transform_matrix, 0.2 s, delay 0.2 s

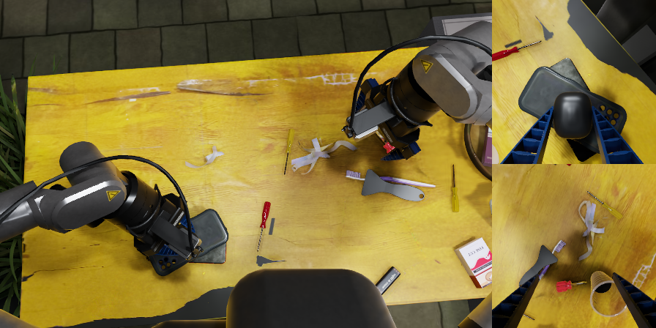R 422 -223 151, -10 18 -98, 89 46 0, 100. L 220 155 77, -26 -42 -87, -84 54 0, 49. Camera 137 26 1005, 25 0 -97, 0 -100 0
right matrix: -0.453 0.886 -0.098 0.422 0.867 0.464 0.182 -0.223 0.206 -0.003 -0.978 0.151; gripper: 0.100
left matrix: -0.470 -0.843 -0.263 0.220 -0.732 0.538 -0.418 0.155 0.494 -0.004 -0.870 0.077; gripper: 0.049

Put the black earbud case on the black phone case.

right matrix: -0.453 0.886 -0.098 0.422 0.867 0.464 0.182 -0.223 0.207 -0.002 -0.978 0.151; gripper: 0.101
left matrix: -0.464 -0.844 -0.271 0.218 -0.733 0.537 -0.418 0.155 0.498 0.005 -0.867 0.062; gripper: 0.080
